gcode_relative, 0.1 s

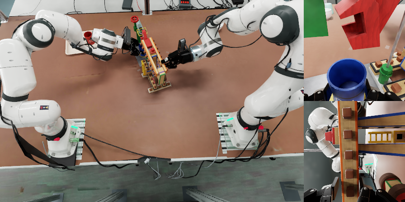R 320 -76 211, -29 96 0, -3 -1 -100, 41. L 567 41 47, 2 -86 -50, -100 -3 1, 60. Camera -257 11 1030, 39 -1 -92, -5 -100 -1

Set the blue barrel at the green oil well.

T1 G91 G1 X0.0 Y0.0 Z0.0 A0.0 B0.0 C0.0 S40.4
T2 G91 G1 X0.0 Y0.0 Z0.0 A0.0 B0.0 C0.0 S20.0
